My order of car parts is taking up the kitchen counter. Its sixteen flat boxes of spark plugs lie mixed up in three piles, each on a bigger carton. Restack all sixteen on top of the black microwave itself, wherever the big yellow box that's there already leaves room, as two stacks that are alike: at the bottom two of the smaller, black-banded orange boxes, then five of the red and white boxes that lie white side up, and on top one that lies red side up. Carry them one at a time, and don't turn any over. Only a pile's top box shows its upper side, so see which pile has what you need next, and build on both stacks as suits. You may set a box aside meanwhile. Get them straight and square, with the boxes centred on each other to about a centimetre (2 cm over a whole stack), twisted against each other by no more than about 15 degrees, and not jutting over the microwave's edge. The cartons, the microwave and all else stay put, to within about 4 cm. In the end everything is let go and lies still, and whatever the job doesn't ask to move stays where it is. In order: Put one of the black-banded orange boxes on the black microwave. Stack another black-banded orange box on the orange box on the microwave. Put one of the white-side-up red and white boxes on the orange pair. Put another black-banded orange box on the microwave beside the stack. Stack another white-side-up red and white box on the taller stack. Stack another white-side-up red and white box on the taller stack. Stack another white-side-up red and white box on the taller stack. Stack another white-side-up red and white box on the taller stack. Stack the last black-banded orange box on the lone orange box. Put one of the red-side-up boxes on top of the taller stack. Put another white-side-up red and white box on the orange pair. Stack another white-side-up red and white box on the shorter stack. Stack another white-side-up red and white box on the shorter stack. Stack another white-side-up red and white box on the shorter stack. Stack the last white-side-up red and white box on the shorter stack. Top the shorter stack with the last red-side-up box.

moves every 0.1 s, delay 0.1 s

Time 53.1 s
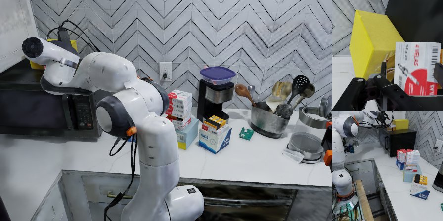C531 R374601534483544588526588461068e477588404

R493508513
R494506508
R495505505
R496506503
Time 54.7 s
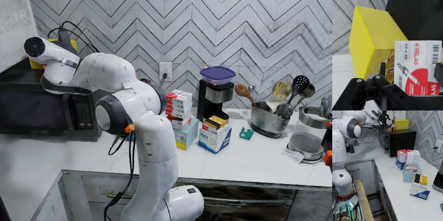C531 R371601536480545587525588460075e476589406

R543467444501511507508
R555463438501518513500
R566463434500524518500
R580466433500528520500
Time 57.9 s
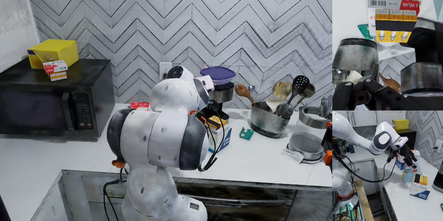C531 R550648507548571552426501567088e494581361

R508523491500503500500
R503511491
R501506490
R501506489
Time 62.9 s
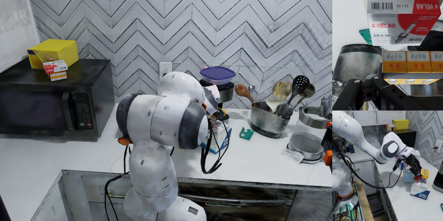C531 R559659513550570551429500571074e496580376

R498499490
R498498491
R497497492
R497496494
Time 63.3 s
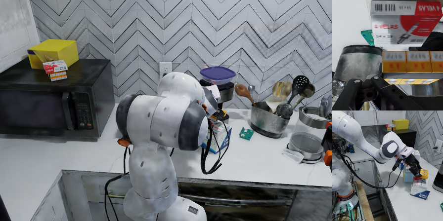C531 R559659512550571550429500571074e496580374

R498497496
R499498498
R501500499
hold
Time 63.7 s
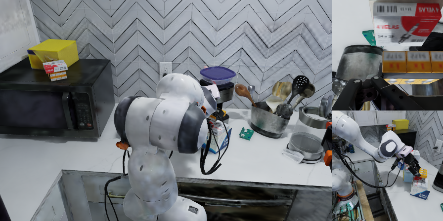C531 R558658510550571550429501571074e495580372

R501501501
R501501502
R500500502
R500500502
R500500502
R500500502
R500500502
R500500502
R500500502
R500500502
R500500502
R500500502
R500500502
R493483504500496500490
R486465506500492500490
R472443510500486500490
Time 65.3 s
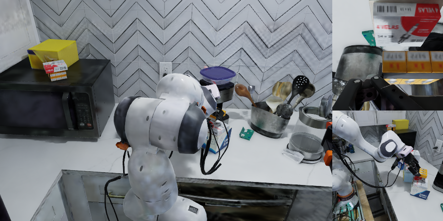C531 R558657511549571550428501569074e495580371

R461427509500483500490
R447424510500481499490
R438427510500480499490
R429439513499479499490
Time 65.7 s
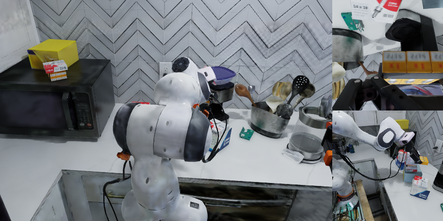C531 R548640516541571558419500558074e496580366

R425449515498479500490
R422460519498479500490
R421467522498480500490
R419474524499480499490
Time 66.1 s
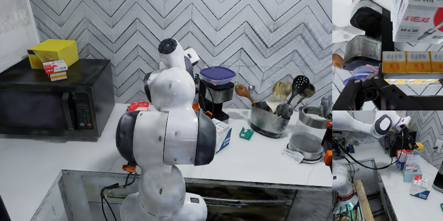C531 R520622522525571566406500535074e499581361

R417479527499480499490
R415485529498480499490
R414488531498480499490
R414492532498480499490
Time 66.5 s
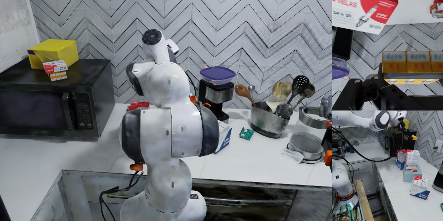C531 R493616528509571570401500514074e500581366

R414494533498480499490
R414497534499480499490
R413498535499481499490
R413500536500481499490
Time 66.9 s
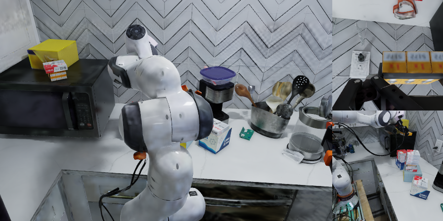C531 R465615535494572569400500491074e498580376

R412501538500480499490
R412502539500480499490
R412503540501480499490
R412503541501480499490
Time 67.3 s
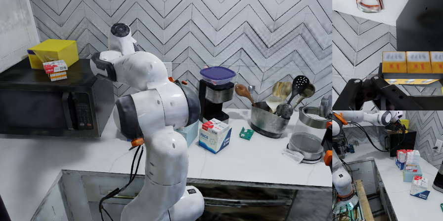C531 R437617543480573565405500470074e492581390

R411504541501480500490
R415502540501485500490
R420501539500490500490
R434497535500495500490
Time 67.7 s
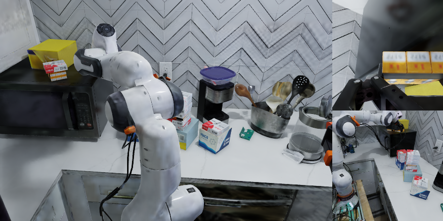C531 R410619551467572561412501452074e483587405

R446494531
R469501527
R486509523
R499509518501504499490
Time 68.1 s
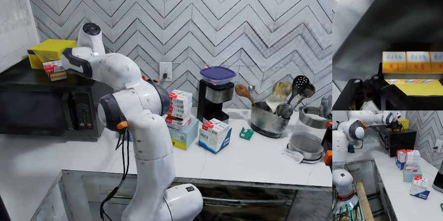C531 R392621556463573558416500446074e476594416

R505504515501504500490
R506497512501504500490
R506494510501504500490
R507495509501504500490
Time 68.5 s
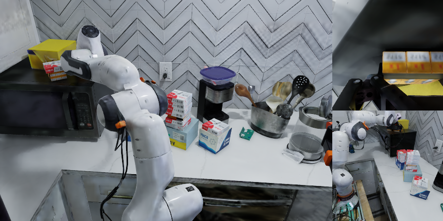C531 R391624558464573558416501446074e474596418

R507496509501504500490
R507497508501503500490
R506499506
R504500504
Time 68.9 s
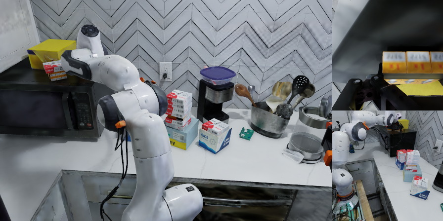C531 R392623559465573559415501448074e474596419

R502500502
hold
hold
hold
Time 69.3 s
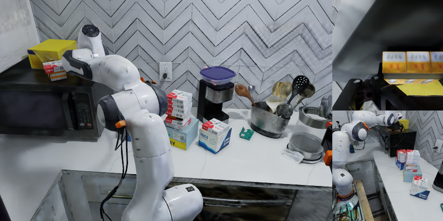C531 R393623560465572560414501449074e474596419

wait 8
R499503499
R499506498501501501490
R500507498
R500507499
R500505498501501500514
R500503498501500500514
R500502498501500501514
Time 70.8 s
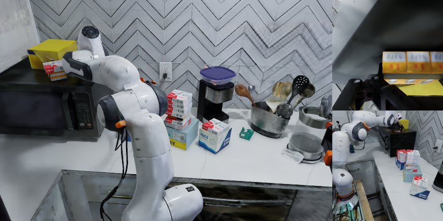C531 R393624560466572560414501449076e474596419

R500502498501500501510
R501504497
R501504497
R501502496
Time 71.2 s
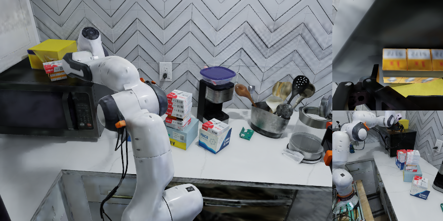C531 R393624561465571561414501449088e474596419

R501500496
R501499497
R501499498
hold
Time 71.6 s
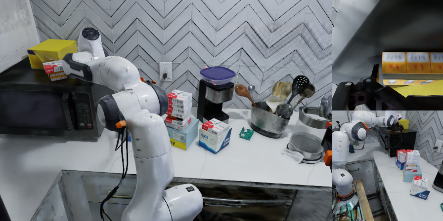C531 R393625560465571561414501449088e474596418

R500498500
R500496500
R502489497
R504483494
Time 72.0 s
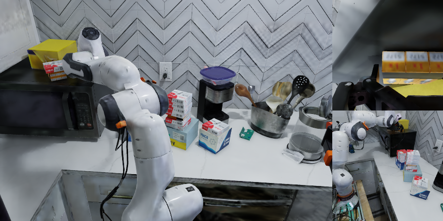C531 R393624560465571561414501449088e475595418

R508473486
R512466478
R527476469496500493500
R541488461495500487500
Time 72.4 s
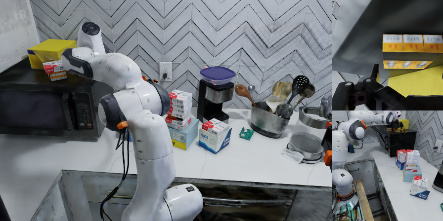C531 R395616557465570562414502449088e477593414

R562500455494499479500
R579506452494498473500
R592509452494497470500
R598509452494497469500
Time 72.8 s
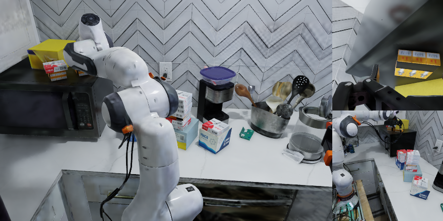C531 R410614545478578559415515449088e482586404

R601510454493496468500
R601510456493496468500
R600509459493496468500
R600508462494495469500
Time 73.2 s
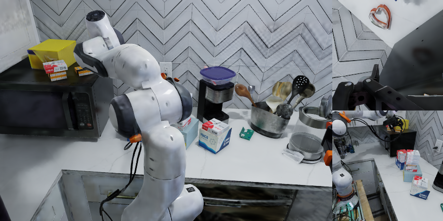C531 R438616533503584554424537447088e490582391

R599508464493495469500
R600507464493495469500
R600506465493496468500
R599505466493496469500
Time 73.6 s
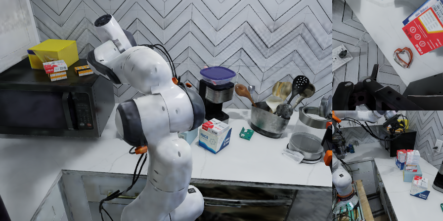C531 R468618523527583550439555442088e496580380

R594504467494496472500
R589503469494496475500
R574502473495497483500
R560500477497497490500
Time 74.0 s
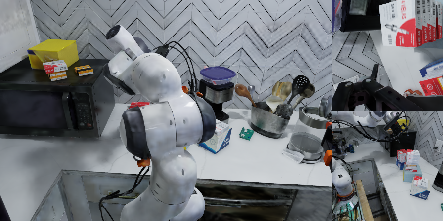C531 R495620515547575546457566438088e500580370

R537498486498497495500
R520496494499497497500
R509495499500497497500
R504494504500497497500
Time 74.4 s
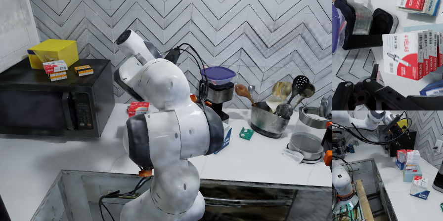C531 R506621509551574545460566437088e503581363

R503494505500498497500
R503493506500498498500
R503494505
R503494505
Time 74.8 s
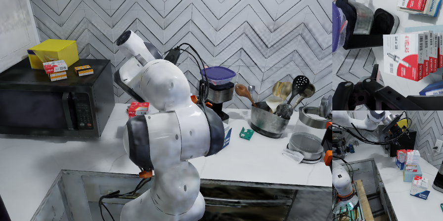C531 R507621509551573545461566436088e503581362

R502495504
R501496503
R499498503
R499500502
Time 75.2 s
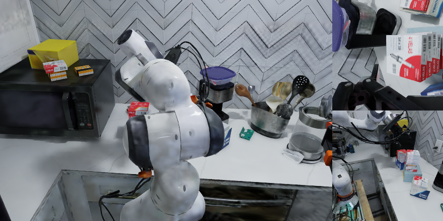C531 R507620509551573546463567436088e503581362

R499501502
hold
hold
hold
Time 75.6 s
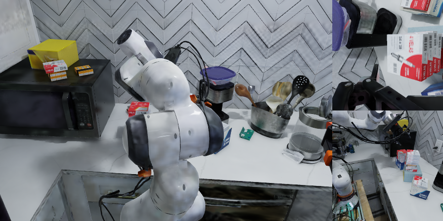C531 R507620510551573546463567436088e503581363

hold
hold
hold
R516505527496500502460
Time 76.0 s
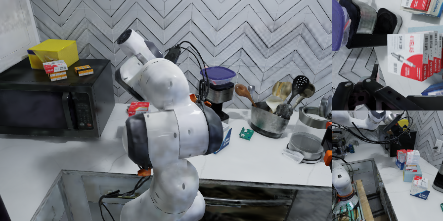C531 R507620510551573546463567436088e502581364

R532510555492500505460
R542517575488499507460
R544523586486499509460
R537527581487499507460
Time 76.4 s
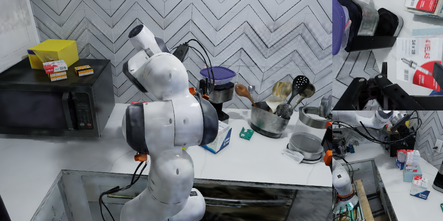C531 R516623521548578540460560431061e501580375

R528528574490498506467
R518532557494498503476
R511534543497499502485
R504529524499499501495
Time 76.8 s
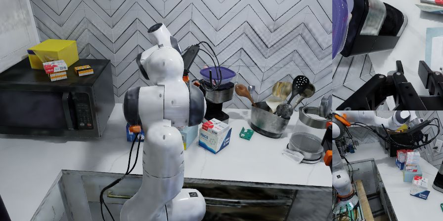C531 R526633540544584532457551425026e497583397

R499522510
R493510495
R489502484
R484499474502499502500
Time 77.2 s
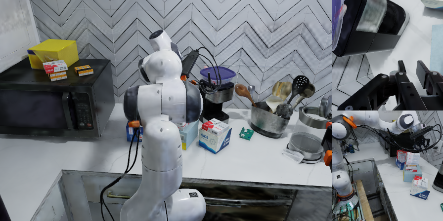C531 R527640544544584530458549424023e496584403

R479498466502500502500
R478497463
R479498462
R484499468
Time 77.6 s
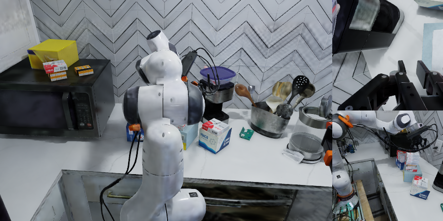C531 R523639539543584531458550424023e497583398

R489500474
R492485479505501499506
R493471483509501496506
R481465464517501492519
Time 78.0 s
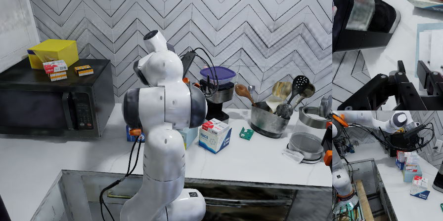C531 R521636535544583533459552425027e498581391

R469466444524500489514
R459479426527499488524
R455491414528498488515
R463512420528498488514
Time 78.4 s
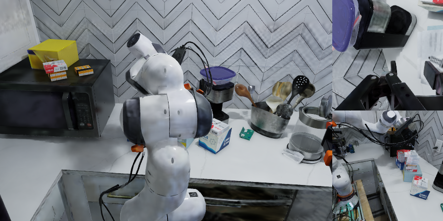C531 R513625525555568548467571438047e499580376

R472528431528498488508
R485542449526498489500
R493550464524498490500
R502548482520498493500
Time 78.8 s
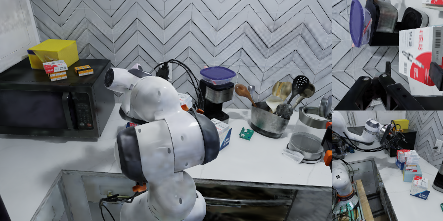C531 R504629509563543564480590460057e499583355

R508543495516499495500
R512528507512499497500
R512516516509499498500
R510508518506498500492
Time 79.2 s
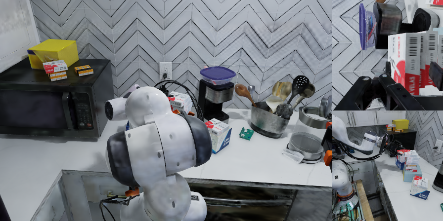C531 R507640507567526570489596475057e495583354

R507504518503498501492
R503502514502498502460
R500501509501498503460
R498501505501498503460
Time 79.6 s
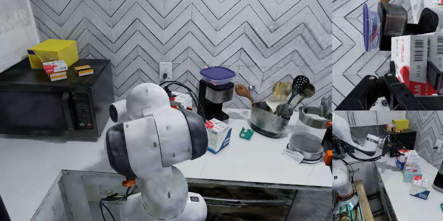C531 R510640511567523571490597478047e494582358

R497498502501498503462
R497494500501498503472
R497491499501498502474
R496481497501498502474
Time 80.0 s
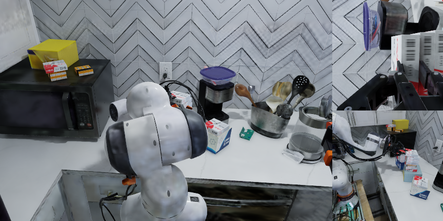C531 R509640512567523571490597478026e494582359

R496471495501498502474
R496460492
R495453490
R496463490
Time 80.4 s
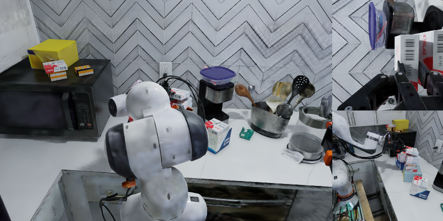C531 R509633513567522571490597479024e494582357

R497477491
R498491493499498502490
R498498495499498502490
R498500495499498502490
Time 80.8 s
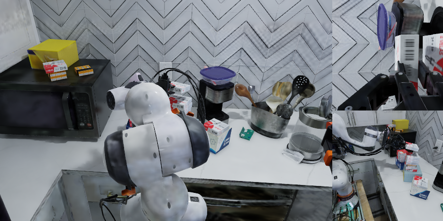C531 R508625511567521571490598480024e494583353

R498500496499498502490
R498499495
R498499495
R498499495
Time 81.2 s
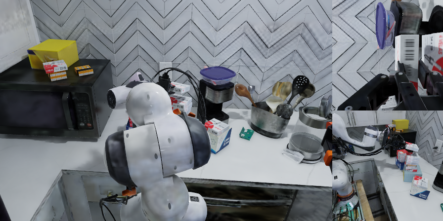C531 R508625511566523572489597479024e495583353

R499501496
R500502498
R501502499
hold
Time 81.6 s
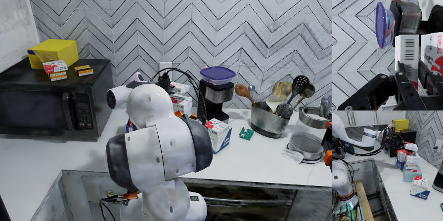C531 R508625510565523572489597479024e495584351

hold
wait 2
R486487504499496500490
R471475507498492500490
R448461511497486500490
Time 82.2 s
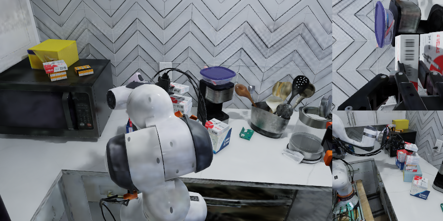C531 R506625510564524573489597478024e496584351

R431452515496483500490
R420452517495480499490
R414456520495480499490
R411462522494479498490
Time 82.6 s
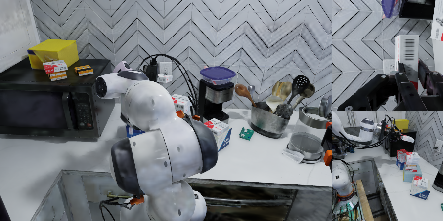C531 R487612513549527583493596473024e498584350

R408468526494480498490
R406473529494480498490
R403475531494480499490
R402478532493479499490
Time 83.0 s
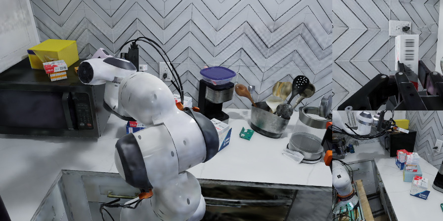C531 R461601516531531590501595467024e499583355

R400479532493479499490
R400481533493479499490
R398482533494479499490
R397485533494479499490
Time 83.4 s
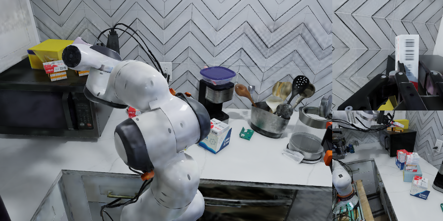C531 R433594521510536593510592463024e497580367

R395486533494479499490
R394489533494479499490
R393491533494479500490
R397496533494482500490
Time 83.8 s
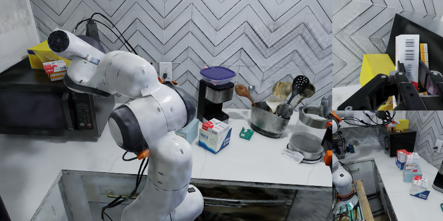C531 R405589526490541590520590461024e490581382

R401500533495486500490
R416505530496491500490
R430510527497496501490
R453519523497500501490
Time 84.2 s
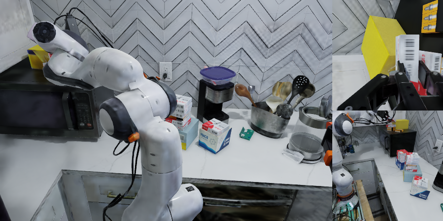C531 R379588531476544587526589462024e481584397

R472524521
R486519517499503500490
R494512513499503501490
R496505509499503501490
